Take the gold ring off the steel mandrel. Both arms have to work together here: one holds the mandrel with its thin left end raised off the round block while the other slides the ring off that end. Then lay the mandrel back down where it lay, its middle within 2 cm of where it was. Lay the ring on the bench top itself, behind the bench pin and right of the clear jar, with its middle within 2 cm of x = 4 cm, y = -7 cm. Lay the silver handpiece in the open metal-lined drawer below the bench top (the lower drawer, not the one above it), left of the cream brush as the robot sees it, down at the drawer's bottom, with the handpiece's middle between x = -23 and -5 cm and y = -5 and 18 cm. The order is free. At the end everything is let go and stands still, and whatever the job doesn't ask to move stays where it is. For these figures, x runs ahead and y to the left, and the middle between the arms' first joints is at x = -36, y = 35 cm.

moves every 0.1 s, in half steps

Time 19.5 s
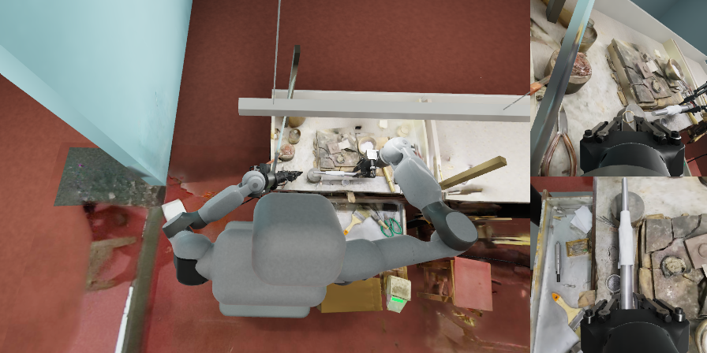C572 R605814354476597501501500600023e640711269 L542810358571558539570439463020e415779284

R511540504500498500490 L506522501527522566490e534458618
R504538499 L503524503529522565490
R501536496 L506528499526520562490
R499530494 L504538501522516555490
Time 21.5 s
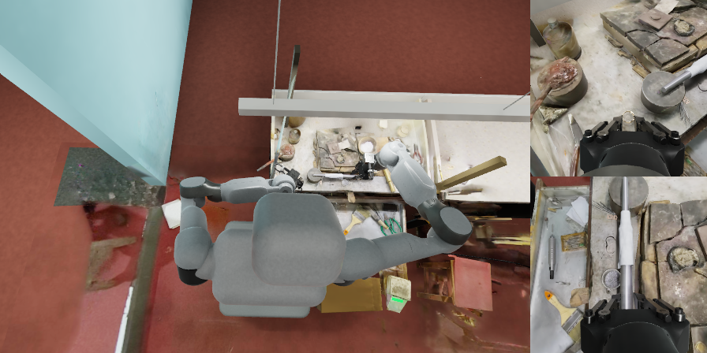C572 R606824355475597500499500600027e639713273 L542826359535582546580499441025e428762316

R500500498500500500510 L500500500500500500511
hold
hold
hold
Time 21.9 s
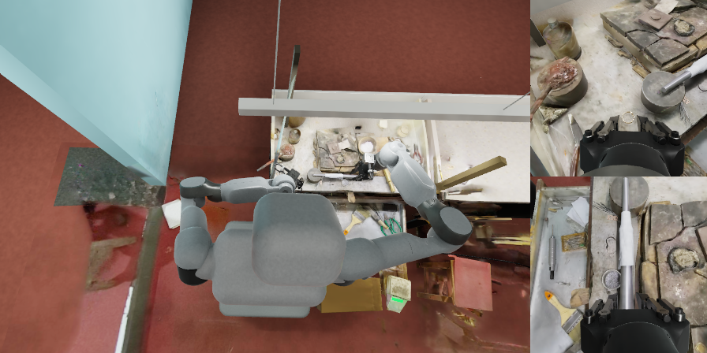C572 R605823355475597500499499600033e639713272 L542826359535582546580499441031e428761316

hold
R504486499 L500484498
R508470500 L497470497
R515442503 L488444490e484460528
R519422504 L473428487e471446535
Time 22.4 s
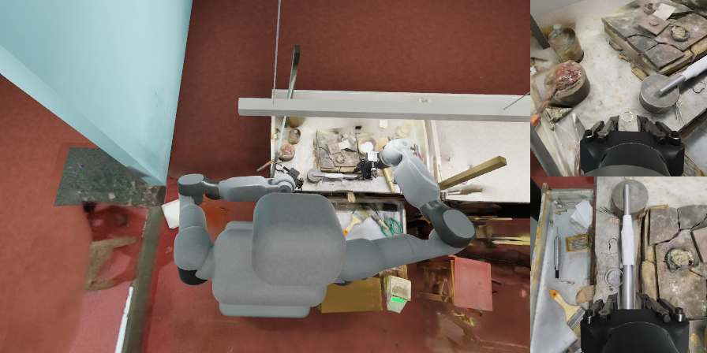C572 R607816354475597499499501600033e640712271 L540819358535582545581499441031e425758318

R469430507503506503500 L439424485502502502506
R418448508502510508500 L413432476502502500506
R380470502501508512500 L398436473500500500509
R375484507503508512500 L399434471500500500506e397426488
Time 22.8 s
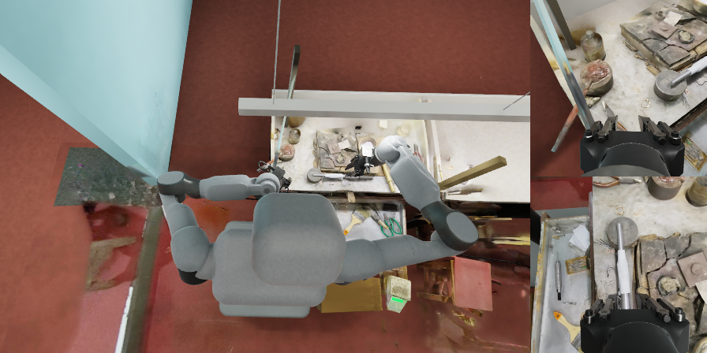C572 R594808355471596502507500600033e640711269 L524808354534582545581499441038e411750318

R369490502503508512500 L401434470502502500508e396412484
R369492498501508512500 L400436473502502500506
R369492498501508512500 L418450471500502498506
R367494498501508512500 L432456478
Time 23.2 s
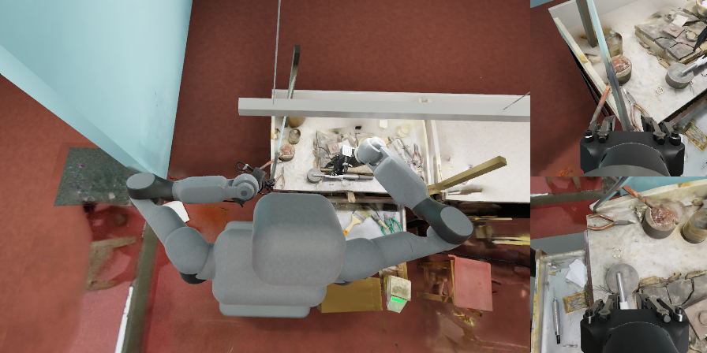C572 R566805356462592507517499599033e638713275 L503795348534582546581499441047e390734311

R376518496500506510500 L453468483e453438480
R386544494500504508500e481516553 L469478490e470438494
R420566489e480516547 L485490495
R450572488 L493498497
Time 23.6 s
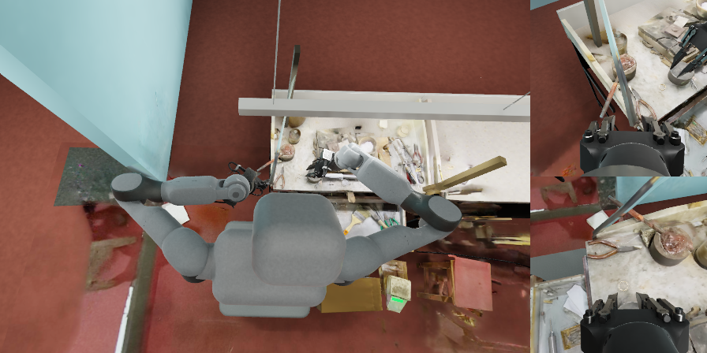C572 R548812356458590509520499598033e635716283 L498791347535582546580499441048e384726308

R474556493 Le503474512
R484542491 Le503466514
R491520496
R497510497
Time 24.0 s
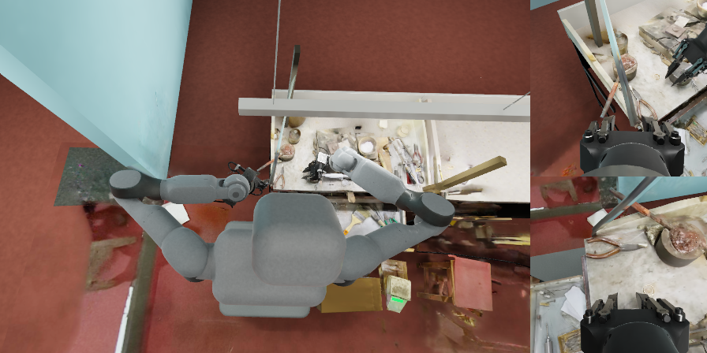C572 R545820356458591509520500598033e633719286 L498791347535582546581499441048e384722310

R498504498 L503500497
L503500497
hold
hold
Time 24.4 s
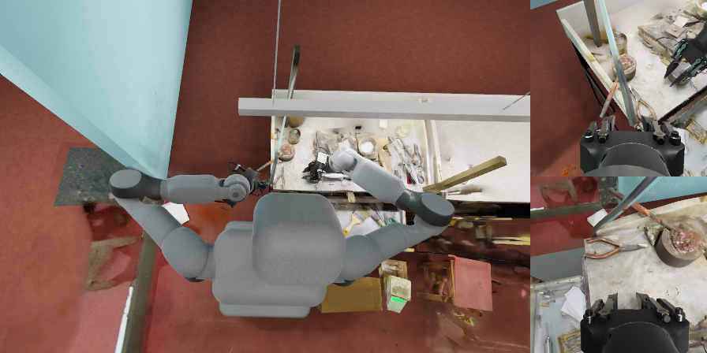C572 R544820356458591509520500598033e633719287 L498791347535582546580499441048e384722310

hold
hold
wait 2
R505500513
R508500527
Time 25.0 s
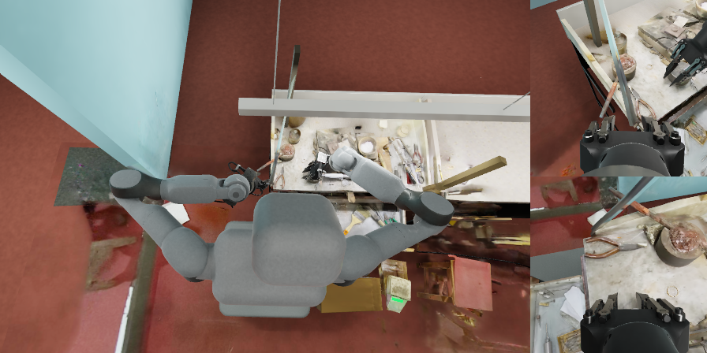C572 R545821357458590508520500598033e633719288 L498791347535582546580499440048e384722310

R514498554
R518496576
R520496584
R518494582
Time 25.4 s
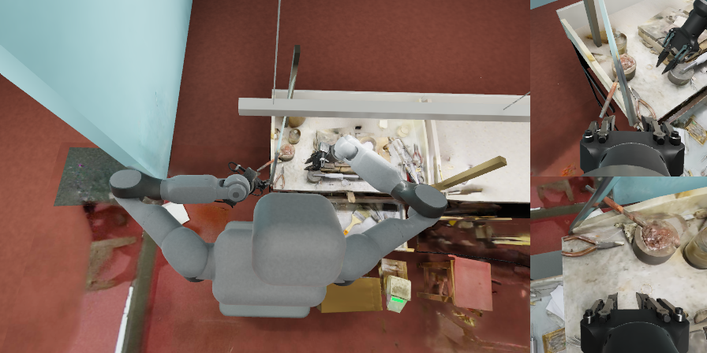C572 R548821369458590508520501598033e629719294 L498791347535582546580499440048e384722310

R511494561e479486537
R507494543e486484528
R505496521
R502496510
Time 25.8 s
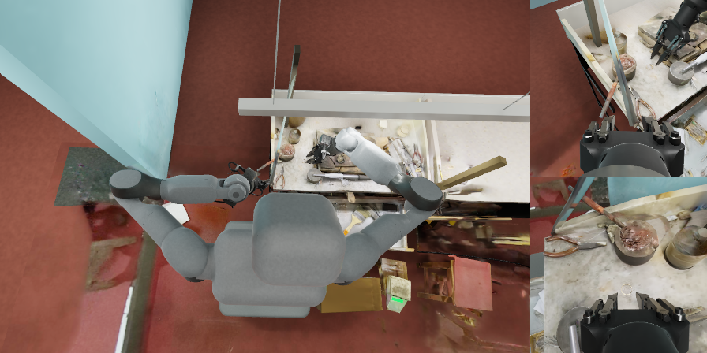C572 R550821377458591508520500598033e626718299 L498791347535582546580499440048e384722310

hold
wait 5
R498502500
R498506500
R496508501
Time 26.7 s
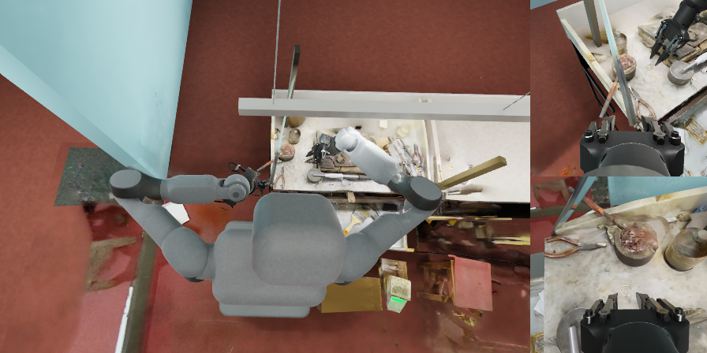C572 R550820377458591508519500598033e626718299 L498791347535582546580499440048e384722310

R496510501
R496512499
R498512498
R498512498
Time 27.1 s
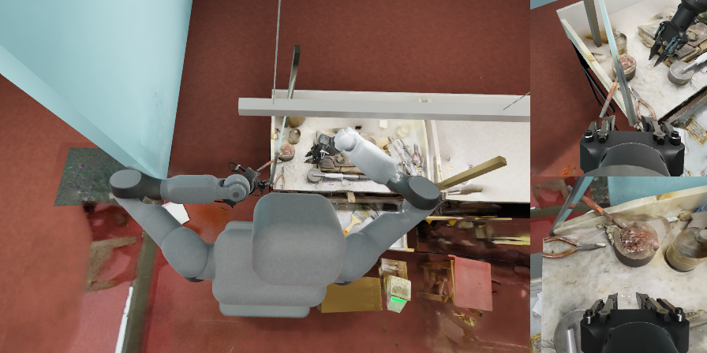C572 R549822377458590508519500598033e626719300 L498791347535582546580499440048e384722310

R498512498
R498510498e499492504
R498510498e497490507
R500506502
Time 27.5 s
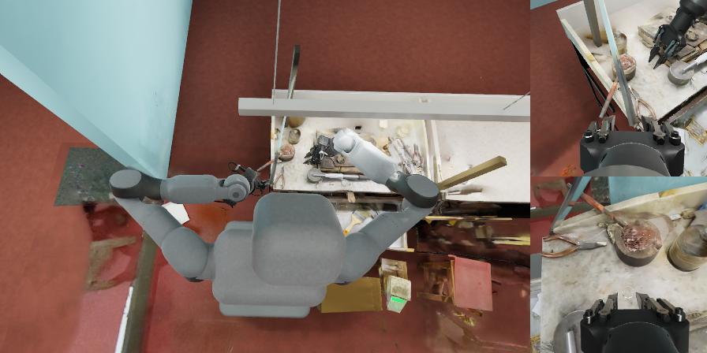C572 R548824377458591508519500598033e625718301 L498791347535582546580499440048e384722310

R498506502
R497508503
R496508501
R496510499
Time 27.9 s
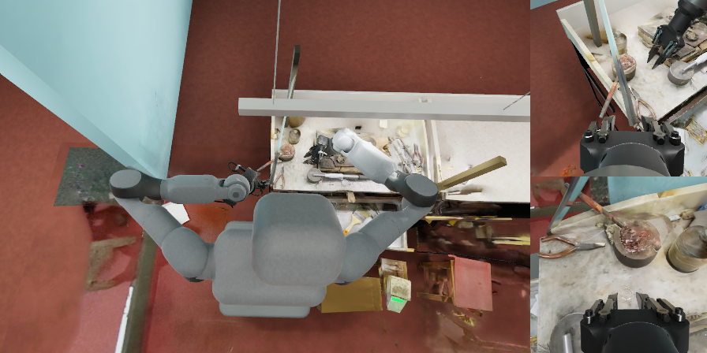C572 R548824378458591508519500598033e625718302 L498791347535582546580499440048e384722310

R498510498
R498510498
R500510498
R498510498e497492505
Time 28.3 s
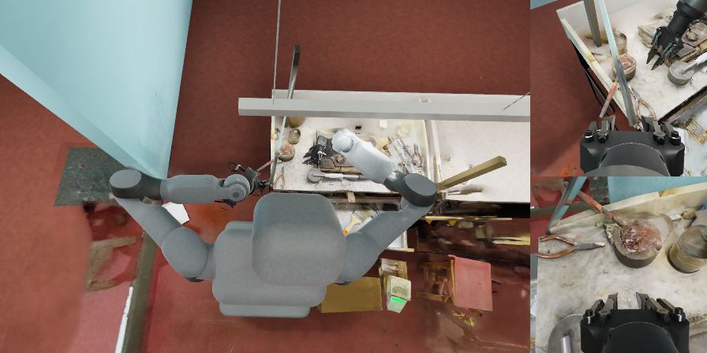C572 R547826378458590508519500598033e624719302 L498791347535582546580499440048e384722310

R498510498e497492507
R500508500
R500510500
R500500500
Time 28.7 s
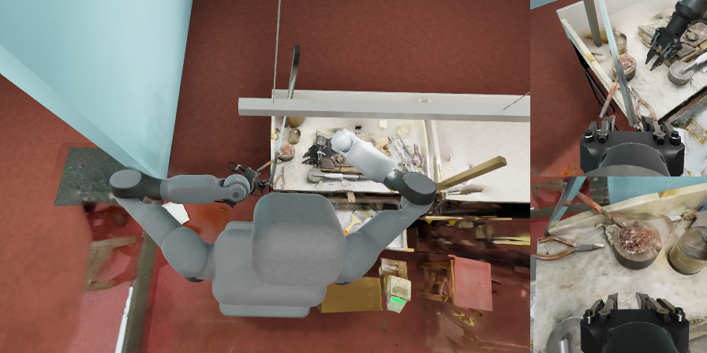C572 R546826378458590509519500598033e623718303 L498791347535582546580499441048e384722310

R500500500
hold
hold
R502502500500500500468
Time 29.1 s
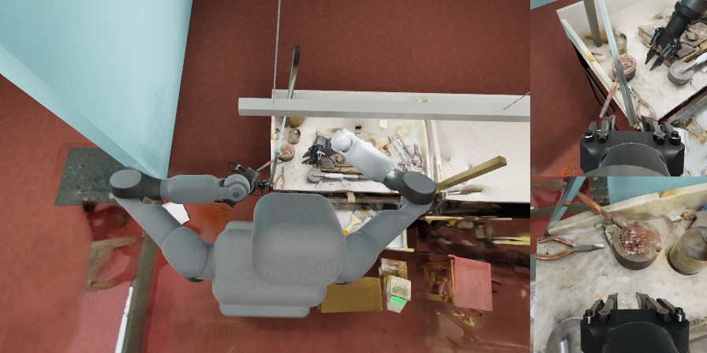C572 R546826378458590508519500598028e623718303 L498791347535582546580499441048e384722310

R502500500500500500468
R502500500500500500478
R500500500500500500480
R500500500500500500480
R502500500500500500480
R502484498
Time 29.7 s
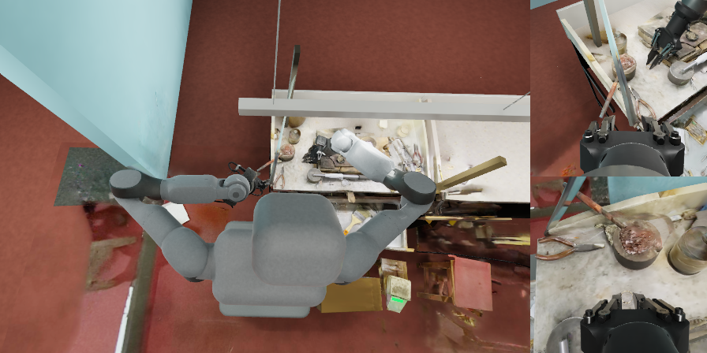C572 R546826378458590508519500598021e624717303 L498791347535582546580499441048e384722310

R501468496
R504438491
R508416488502504502490
R532426458505516503490
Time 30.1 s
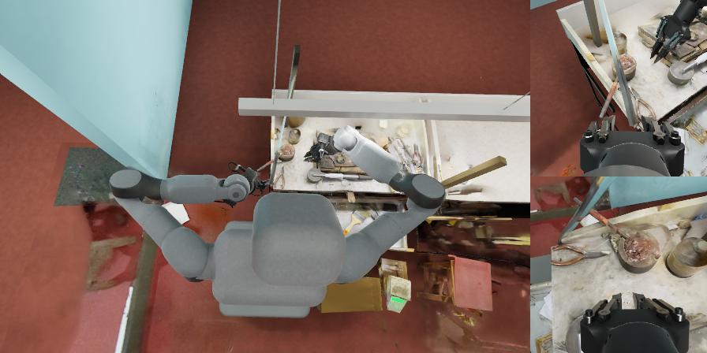C572 R547814375458590509522500598021e628713297 L498791347535582546580499441048e384722310

R555446425503526503490
R578470397501532504490e569472356
R581478394503534503490e558474342
R596488397502538502490
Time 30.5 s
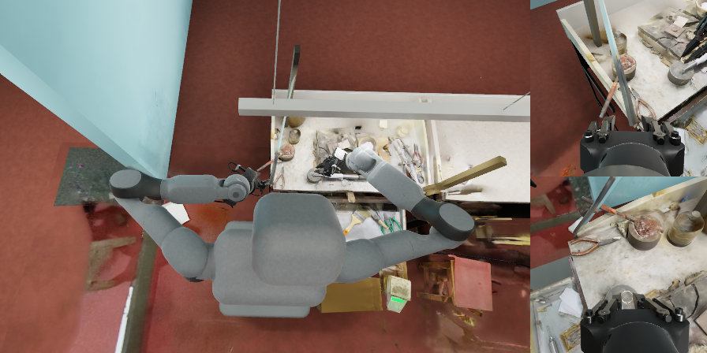C572 R560808357459589520542499591021e639708272 L498791347535582546580499441048e384722310

R602492406503540503490
R619504427501540504490
R629512443501540504490
R638516466502542502490
